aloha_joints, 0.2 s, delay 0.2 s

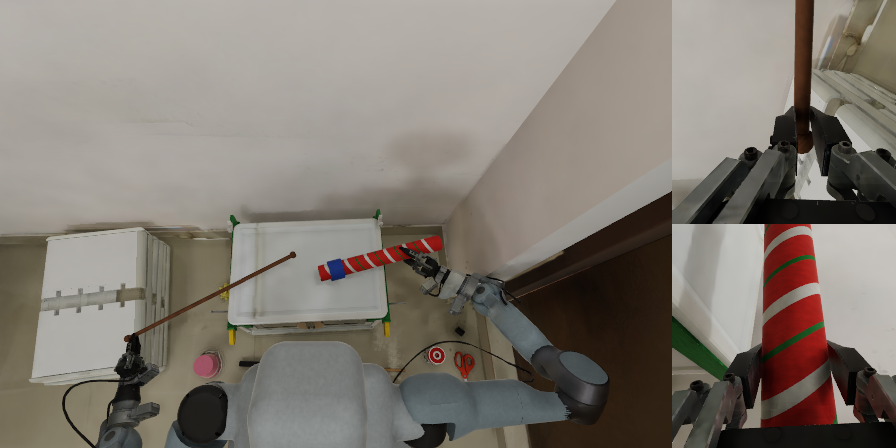R joints -22 8 -56 92 -42 33 48, 432 -251 415, 53 84 -8, 10 3 99, 50. L joints 148 -65 -69 -108 30 -22 -28, 171 561 378, 94 19 -27, -21 -25 -94, 12. Camera 65 -25 1568, 37 -1 -93, 0 -100 2
[2.589, -1.138, -1.212, -1.894, 0.525, -0.381, -0.484, 0.12, -0.392, 0.136, -0.969, 1.601, -0.731, 0.568, 0.840, 0.49]

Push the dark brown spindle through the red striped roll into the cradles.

[2.570, -1.092, -1.255, -1.850, 0.624, -0.429, -0.550, 0.00, -0.392, 0.136, -0.969, 1.601, -0.731, 0.568, 0.840, 0.09]
